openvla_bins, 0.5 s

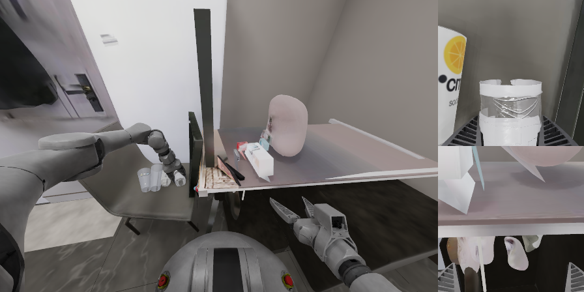R 277 221 497, -2 -18 98, 100 -2 2, 119. L -256 216 808, 15 76 63, 91 -35 21, 65. Base. Camera 648, 0 -84 -55

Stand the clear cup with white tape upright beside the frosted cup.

128 128 128 128 128 128 253 128 126 126 132 128 130 130 128 128 128
